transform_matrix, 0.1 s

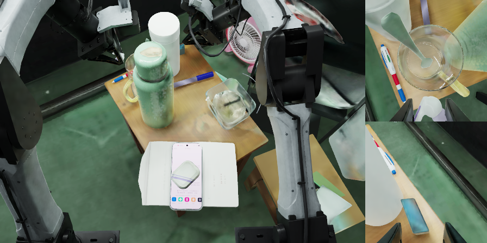R 520 -39 65, 3 79 -62, 100 -8 -5, 35. L 395 121 159, 0 -43 -90, -98 -16 8, 27. Camera -24 -24 718, 41 1 -91, -2 -100 -2
right matrix: 0.088 0.996 0.031 0.520 0.612 -0.079 0.787 -0.039 0.786 -0.051 -0.616 0.065; gripper: 0.035
left matrix: 0.183 -0.983 -0.002 0.395 -0.885 -0.164 -0.435 0.121 0.427 0.082 -0.900 0.159; gripper: 0.027

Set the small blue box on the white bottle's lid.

right matrix: 0.097 0.995 0.031 0.514 0.609 -0.084 0.788 -0.034 0.787 -0.058 -0.614 0.057
left matrix: 0.185 -0.983 -0.001 0.395 -0.885 -0.166 -0.435 0.121 0.427 0.082 -0.900 0.159; gripper: 0.024
